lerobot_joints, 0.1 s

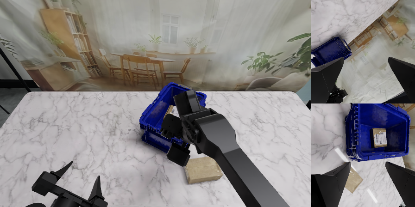R joints 20 99 94 -54 9 -47, 418 -104 205, 53 2 -85, 77 -44 47, 70. L joints -3 34 19 0 2 -142, 285 203 198, 96 -8 -26, 22 78 59, 86. Camera 87 -10 707, 69 1 -73, 2 -100 0
{"right_j1.pos": 20.1, "right_j2.pos": 99.2, "right_j3.pos": 93.5, "right_j4.pos": -53.6, "right_j5.pos": 9.5, "right_j6.pos": -46.8, "right_grip.pos": 81, "left_j1.pos": -2.6, "left_j2.pos": 33.8, "left_j3.pos": 19.4, "left_j4.pos": -0.4, "left_j5.pos": 2.0, "left_j6.pos": -141.7, "left_grip.pos": 100}

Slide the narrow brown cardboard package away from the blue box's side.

{"right_j1.pos": 18.6, "right_j2.pos": 97.0, "right_j3.pos": 90.0, "right_j4.pos": -53.2, "right_j5.pos": 7.0, "right_j6.pos": -46.5, "right_grip.pos": 81, "left_j1.pos": -2.6, "left_j2.pos": 33.8, "left_j3.pos": 19.4, "left_j4.pos": -0.4, "left_j5.pos": 2.0, "left_j6.pos": -141.7, "left_grip.pos": 100}
